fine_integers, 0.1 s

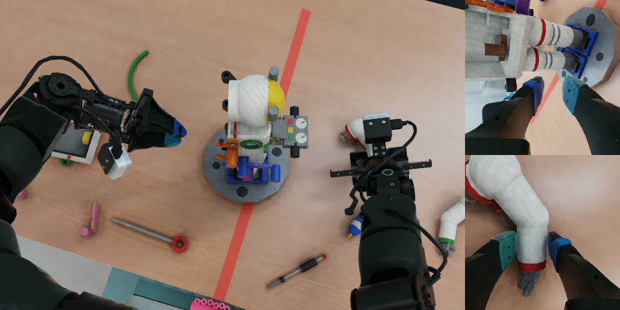R 415 -209 21, 59 1 -81, 32 -92 22, 26. L 311 131 140, 11 -90 -42, -33 36 -87, 16. Camera 60 -38 912, 30 9 -95, 28 -96 0
41536,-20888,2093,28218,5770,9260,2634,31081,13060,13958,5198,-25214,16453,1564

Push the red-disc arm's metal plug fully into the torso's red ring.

41269,-21146,1906,28223,5710,9185,0,31087,13076,13949,5198,-25214,16449,1588
